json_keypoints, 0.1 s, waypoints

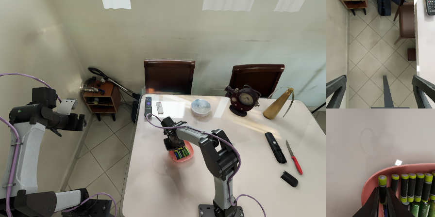R 318 -89 30, 13 6 -99, 37 -93 -1, 10. L 277 356 305, 48 1 -88, -1 -100 -2, 90. Camera -109 -49 885, 64 2 -76, 4 -100 0
{"right": {"points": [302.7, -95.4, 148.9, 312.6, -74.9, 30.2, 323.4, -102.5, 30.0]}, "left": {"points": [219.0, 354.9, 410.2, 276.3, 301.2, 304.3, 277.7, 410.7, 306.1]}}

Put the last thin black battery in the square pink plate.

{"right": {"points": [302.9, -95.0, 148.6, 314.1, -77.6, 29.8, 323.1, -99.9, 29.8]}, "left": {"points": [218.8, 355.1, 410.2, 276.2, 301.4, 304.3, 277.5, 411.0, 306.1]}}
